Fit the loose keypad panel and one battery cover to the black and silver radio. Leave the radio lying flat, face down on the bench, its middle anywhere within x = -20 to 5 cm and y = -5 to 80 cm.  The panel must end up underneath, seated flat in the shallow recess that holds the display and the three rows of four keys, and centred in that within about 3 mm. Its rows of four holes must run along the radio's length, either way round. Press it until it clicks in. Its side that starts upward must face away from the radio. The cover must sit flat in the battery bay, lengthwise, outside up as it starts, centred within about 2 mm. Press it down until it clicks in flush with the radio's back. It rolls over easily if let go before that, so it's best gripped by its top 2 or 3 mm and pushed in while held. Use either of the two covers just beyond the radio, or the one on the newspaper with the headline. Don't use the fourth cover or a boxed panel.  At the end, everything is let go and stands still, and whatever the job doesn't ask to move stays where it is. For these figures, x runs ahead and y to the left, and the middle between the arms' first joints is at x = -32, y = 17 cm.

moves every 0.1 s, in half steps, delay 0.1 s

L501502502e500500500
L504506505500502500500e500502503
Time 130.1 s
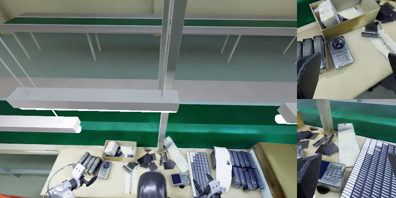C546 R579733315461526588592503540080e565741249 L427720315543561566586494450080e432706251

L509512508498506501500e498504507
L514520514498510501500e496508511
L522528521497514503500e494510515
L527536524497518503500e494510518
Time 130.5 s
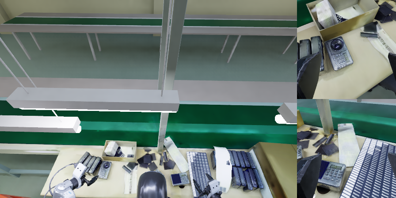C546 R579733315461526588592503540080e565741249 L428722317545561565585493447080e432707252

L534540526495520504500e494512521
L541544528495524504500e492514525
L549546532497526505500e492514528
L554550531497528505500e493512529
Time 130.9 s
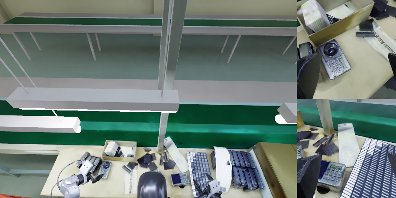C546 R579733315461526588592503540080e565741249 L434728321552563558578493438080e431709255

L563552529497532505500e493512532
L568552527499534506500e494512534
L574552524499536506500e494510536
L578550519501538507500e494508536
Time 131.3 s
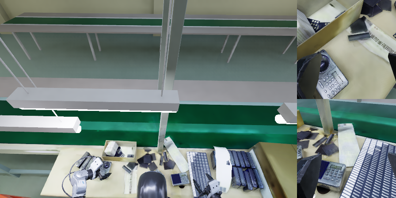C546 R579733315461526588592503540080e565741249 L444737326560564548566494426080e430711261

L582546515501540507500e496506539
L582546508501540507500e496504539
L584544501502540506500e498502538
L583542494502540506500e498498535
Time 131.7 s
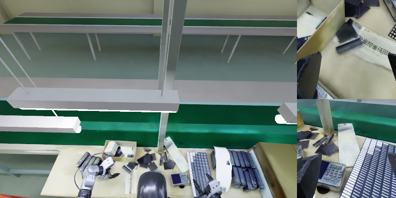C546 R579733315461526588592503540080e565741249 L458744329567566534549496413080e429713267

L581538488504540505500e498496535
L577536483504538505500e500494534
L573534476504536505500e500492531
L568530470503536503500e501490530
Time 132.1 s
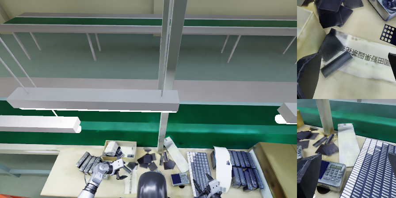C546 R579733315461526588592503540080e565741249 L471751328571567521529499404080e429712273

L562528465501534502500e502488527
L555526463501530502500e502488524
L548524461500528500500e502486522
L542520460500524500500e502486519
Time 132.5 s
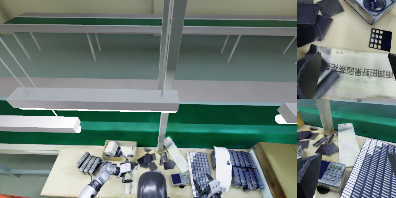C546 R579733315461526588592503540080e565741249 L481755323573567508511501401080e429711278

L537516460499522498500e503486516
L531514459499520498500e502486512
L526510463500518497500e502484512
L522510464499514498500e502486509
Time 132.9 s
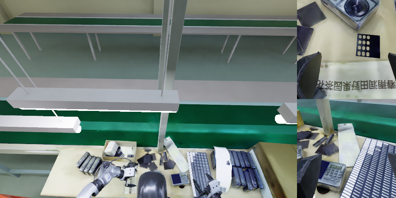C546 R579733315461526588592503540080e565741249 L487758317574567500499501400080e429709281

L519506466497512497500e501486507
L516504469497510497500e501488504
L512502474500508497500e501488504
L511502478500506497500e500490503
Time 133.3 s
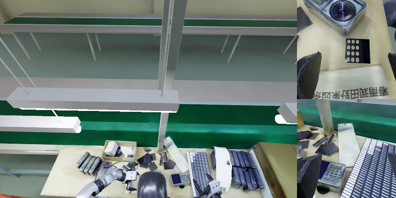C546 R579733315461526588592503540080e565741249 L489759313575566495494499400080e429707282

L509500485500506497500e501492504
L507498489e500496503
L504498492e500496500
L502498496
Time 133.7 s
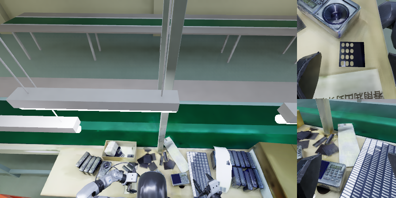C546 R579733315461526588592503540080e565741249 L490760310576565493492499400080e429706282

L503494500
L503494500
L503494500
hold
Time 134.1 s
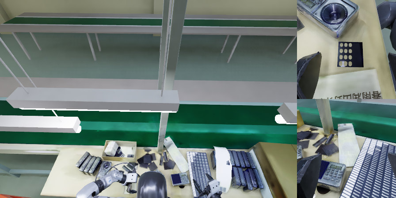C546 R579733315461526588592503540080e565741249 L491760310576565492491499400080e429706282

hold
hold
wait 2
L506520501500500500495
L511534501500500500495
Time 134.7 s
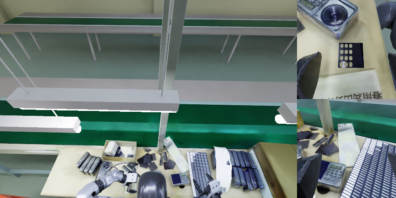C546 R579733315461526588592503540080e565741249 L491759310576564492490500400079e429706282

L510536502498500501494
L506534501498500504494
L506530501500500503494
L507530499498500501494
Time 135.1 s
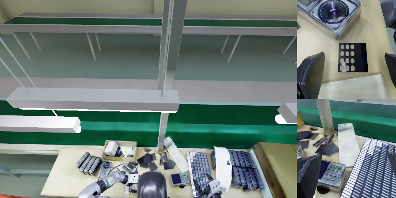C546 R579733315461526588592503540080e565741249 L493765310576564492490500401071e430711283

L506526501498498501494
L503520500498498501494
L500516500498500501494
L500514497498500501494
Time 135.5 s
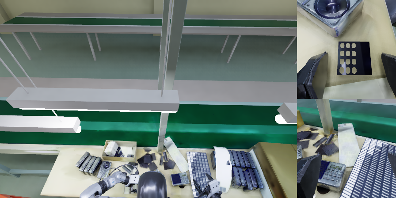C546 R579733315461526588592503540080e565741249 L494768310576565493490500400062e430715284

L500514497500500500495
L502514499
L503514497
L503512497
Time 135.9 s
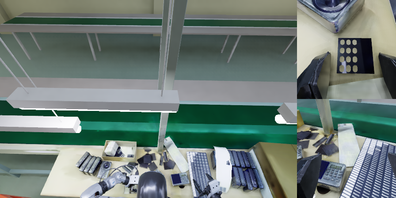C546 R579733315461526588592503540080e565741249 L494770311575565493490500400057e431716284

L502508496
L502506496
L499506496497500500495
L499506496497500500495
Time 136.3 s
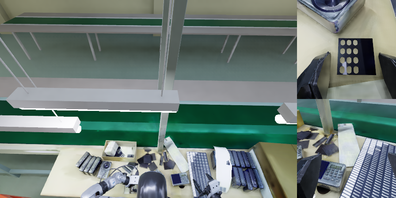C546 R579733315461526588592503540080e565741249 L494771311576565493490501400056e431717284

L500506497498500501494
L499506498497500503494
L499504498497498503494
L497504500498498501494
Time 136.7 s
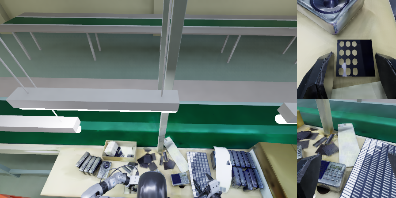C546 R579733315461526588592503540080e565741249 L495771310576564492490500401048e431718284

L496504498498498501494
L496504498498500501494
L496504498500500503494
L496504498500500503495
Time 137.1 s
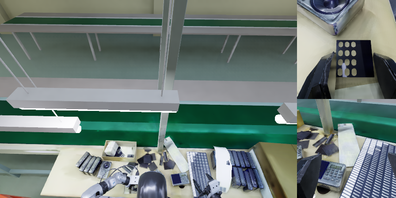C546 R579733315461526588592503540080e565741249 L495771310577564492490500401043e431718284

L496504498500500503495
L497504500498500501507
L497504500
L497504500
L497502500
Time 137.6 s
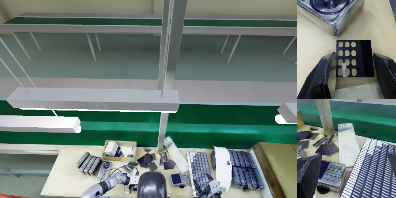C546 R579733315461526588592503540080e565741249 L495771310577564492490500401043e431718284

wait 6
L499488498499500496500
L500474500498500488500
L500454500500500487500
L507434502501500486500
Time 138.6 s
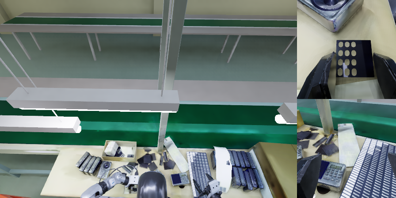C546 R579733315461526588592503540080e565741249 L493771310577564492491498400043e431716284

L529420504504500486500
L548420505505500488500
L569442508505496493500
L583462510503494495500
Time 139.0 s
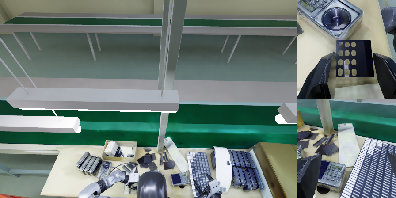C546 R579733315461526588592503540080e565741249 L496761311578562494493498400043e430712284

L580478506502494496500
L578486503502494499500
L579490505500492500500
L582488502500494500500
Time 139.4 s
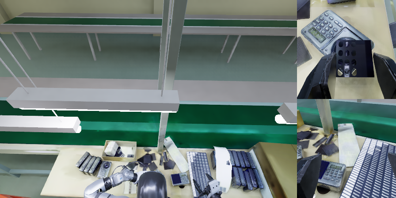C546 R579733315461526588592503540080e565741249 L509758314579562499499499400043e434719292

L579492505498492501500
L581492504501492502500
L579490505500492500500
L576490510501490502500
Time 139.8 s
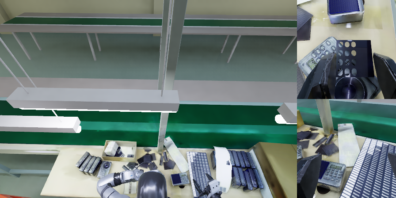C546 R579733315461526588592503540080e565741249 L524758315577563502504499400043e446728303

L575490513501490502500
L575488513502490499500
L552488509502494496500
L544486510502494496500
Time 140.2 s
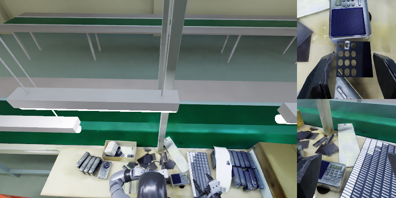C546 R579733315461526588592503540080e565741249 L535759317575566507510499401042e460733310

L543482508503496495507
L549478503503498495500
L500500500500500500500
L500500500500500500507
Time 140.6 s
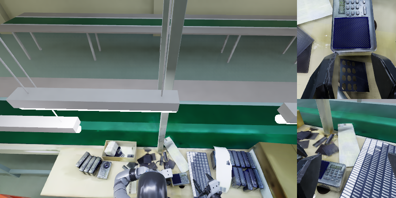C546 R579733315461526588592503540080e565741249 L540760318573568509513499401038e466734311

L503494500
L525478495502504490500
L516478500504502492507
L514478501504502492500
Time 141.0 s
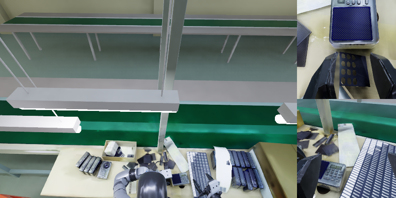C546 R579733315461526588592503540080e565741249 L538762318570571508514498401035e466735311

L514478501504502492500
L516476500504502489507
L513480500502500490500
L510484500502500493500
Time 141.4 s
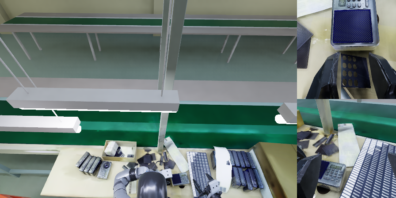C546 R579733315461526588592503540080e565741249 L539761318571569509513499401032e466734311

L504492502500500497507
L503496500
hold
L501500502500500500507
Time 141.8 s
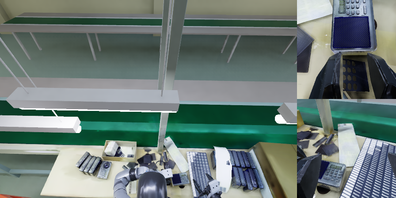C546 R579733315461526588592503540080e565741249 L540759318573568509513499401029e466734312

hold
hold
L500500500500500500507
hold
